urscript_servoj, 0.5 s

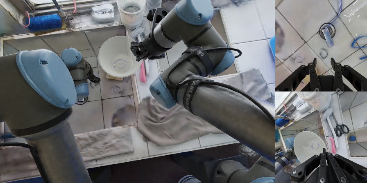R joints -58 -103 -120 -30 107 49, 501 -60 410, 10 38 -92, -24 -89 -40, 3. L joints -88 -146 -108 -16 88 -137, 569 188 74, 0 -1 -100, 66 75 -1, 55. Camera 226 2 1048, 23 -5 -97, -19 -98 0
servoj([-1.0125, -1.8041, -2.0926, -0.5174, 1.8735, 0.8606]) # right
rq_move(246) # right
servoj([-1.5304, -2.5429, -1.8789, -0.2841, 1.5323, -2.3868]) # left
rq_move(96) # left

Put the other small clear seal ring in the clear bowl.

rq_move(254) # right
servoj([-1.5274, -2.5741, -1.8629, -0.2653, 1.5389, -2.3985]) # left
